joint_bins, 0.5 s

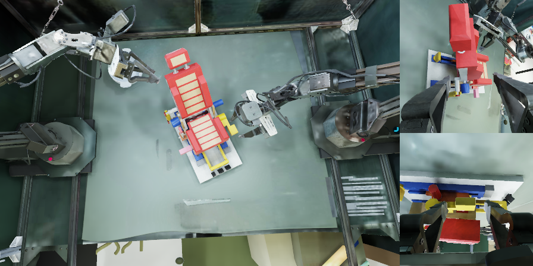R joints -16 -8 52 72 23 -101, 13 -107 81, -22 65 -73, -93 -37 -5, 51. L joints 44 -23 39 -61 49 35, 126 131 249, -13 -84 -52, -71 -29 64, 59. Camera -204 20 861, 26 -1 -97, -6 -100 -1

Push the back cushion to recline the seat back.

113 85 126 56 161 200 209 145 91 140 140 156 113 245
